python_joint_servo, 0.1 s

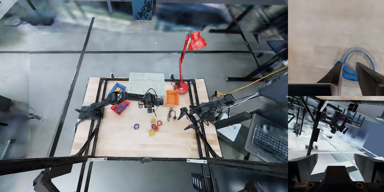R joints 24 5 0 4 -14 -19, -127 -249 198, -59 81 -2, -76 -56 -32, 79. L joints 6 139 116 -64 -15 88, 77 -15 40, 25 -1 -97, -10 99 -4, 17. Camera -307 26 1043, 43 0 -90, 1 -100 0
right.servo_j([0.412, 0.094, 0.007, 0.073, -0.250, -0.336])
right.gripper.move(0.079)
left.servo_j([0.106, 2.422, 2.018, -1.120, -0.255, 1.541])
left.gripper.move(0.017)

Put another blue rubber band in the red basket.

left.servo_j([0.115, 2.430, 1.953, -1.028, -0.253, 1.563])
